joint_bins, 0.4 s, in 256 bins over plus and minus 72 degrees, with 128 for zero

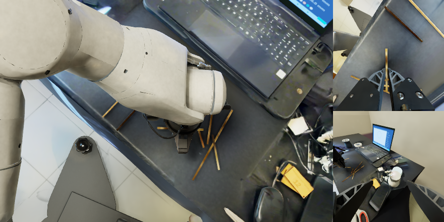R joints -132 -62 167 -130 18 50 76, 250 -417 250, 76 26 -60, 35 -94 3, 82. L joints -23 -81 50 -102 70 -42 0, 343 10 44, 1 -4 -100, 96 29 0, 4. Camera 138 50 862, 27 1 -96, 32 -94 8

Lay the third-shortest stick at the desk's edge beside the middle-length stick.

128 128 128 128 128 128 128 255 124 144 137 117 69 143 86 0
